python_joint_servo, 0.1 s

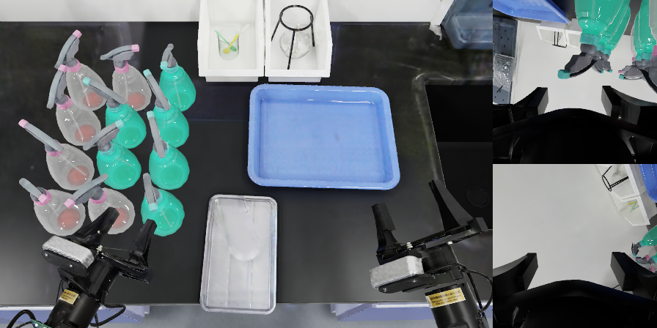R joints 6 24 -10 -36 -13 -18, 221 -242 291, 97 23 4, -10 55 -83, 86. L joints -62 37 -2 -67 -44 42, 215 193 209, 92 -38 -13, 35 92 -20, 64. Camera 5 5 860, 44 -1 -90, 0 -100 1
right.servo_j([0.107, 0.415, -0.180, -0.630, -0.231, -0.322])
right.gripper.move(0.086)
left.servo_j([-1.079, 0.643, -0.029, -1.173, -0.760, 0.726])
left.gripper.move(0.064)

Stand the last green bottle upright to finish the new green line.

left.servo_j([-0.926, 0.486, -0.089, -0.948, -0.483, 0.683])
